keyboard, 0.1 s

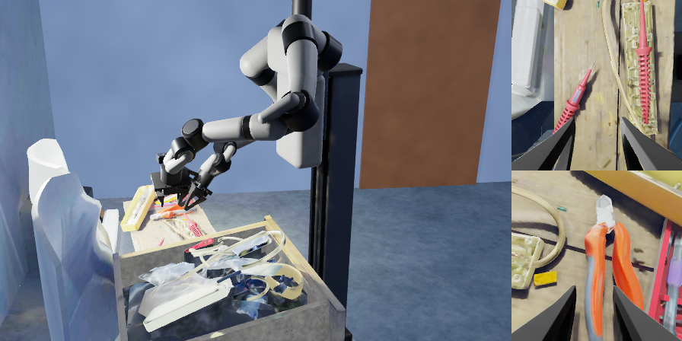R -240 799 1844, -57 74 -36, -55 -1 84, 34. L -244 664 1557, -13 92 36, 94 0 33, 42. Base. Camera 831, 0 34 94, 100 0 0

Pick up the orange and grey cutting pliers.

R> a1 f1 s3
